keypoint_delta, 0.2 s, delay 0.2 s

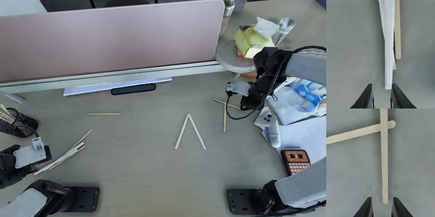R 326 519 267, 1 100 -2, 45 1 90, 19. L -437 512 36, -1 100 2, 52 3 -85, 19. Camera 554, 0 90 44, 100 1 0

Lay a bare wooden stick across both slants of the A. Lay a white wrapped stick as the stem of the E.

R500500500498500496502500504 L501508497506498488501501496
